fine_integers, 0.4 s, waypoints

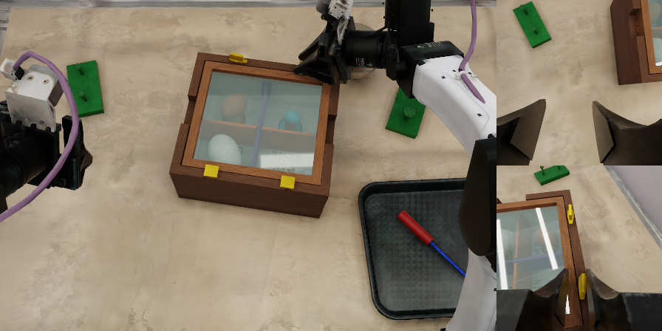R 497 -94 152, 30 89 -34, 95 -32 0, 22. L 309 270 202, 74 -20 -65, -26 -97 0, 60. Camera 0 2 855, 40 0 -92, -1 -100 0
49729,-9377,15236,-17365,-12514,-12164,2192,30925,27028,20178,27301,-3635,12644,5974

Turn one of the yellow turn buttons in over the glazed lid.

50448,-9435,14450,-17725,-12190,-12432,2216,30847,27001,20161,27308,-3670,12678,5988
